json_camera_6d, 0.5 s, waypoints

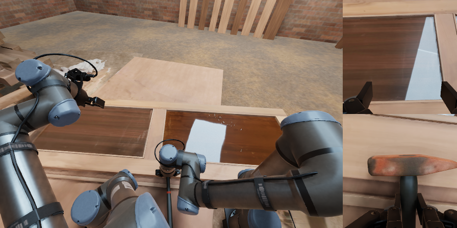R -20 358 801, -2 64 77, 100 -2 5, 22. L -374 -39 678, 2 24 97, 100 8 -4, 87. Camera 882, 2 -69 -72
{"right": {"position": [-0.020, 0.358, 0.801], "rotation": [-0.051, -0.766, 0.641, 0.998, -0.025, 0.050], "gripper": 0.022}, "left": {"position": [-0.374, -0.039, 0.678], "rotation": [0.091, -0.966, 0.240, 0.996, 0.084, -0.040], "gripper": 0.087}}

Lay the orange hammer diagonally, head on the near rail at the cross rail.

{"right": {"position": [-0.080, 0.336, 0.819], "rotation": [-0.539, -0.631, 0.558, 0.842, -0.378, 0.385], "gripper": 0.000}, "left": {"position": [-0.374, -0.039, 0.678], "rotation": [0.091, -0.966, 0.240, 0.996, 0.084, -0.040], "gripper": 0.087}}
